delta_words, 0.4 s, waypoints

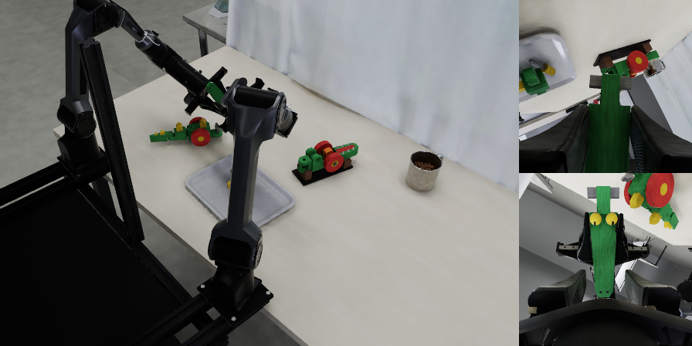R -91 773 1133, -65 21 73, -60 45 -66, 46. L -92 834 1180, 78 44 -44, 62 -44 65, 33. Camera 967, 0 68 74, 100 0 0

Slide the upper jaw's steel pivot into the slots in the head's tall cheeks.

R left 28 down 8 away 32 tipaway 1 ccw 1 tipleft 1 close 1 L right 0 close 33
